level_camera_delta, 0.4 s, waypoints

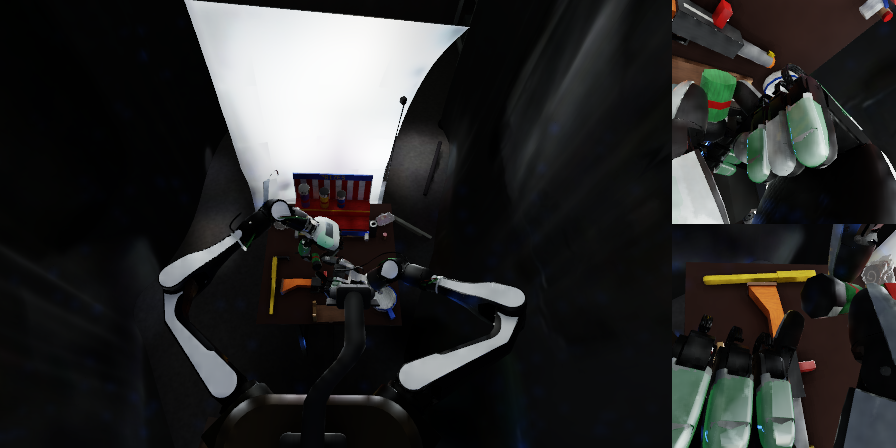R -34 973 459, -49 21 85, 36 -83 42, 41, tips 45 104 70, 47 40 74, 21 76 6, 35 74 -11, 48 72 -25. L -56 981 497, -13 83 -54, 95 26 17, 23, tips 31 -94 72, 31 -44 75, 20 -73 13, 36 -71 1, 49 -73 -16. Camera 1123, 1 84 54, 100 -1 0

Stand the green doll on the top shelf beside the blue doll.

R487497507499499501507t500499500i500501500 L500500500500500500477t500500500i500501500
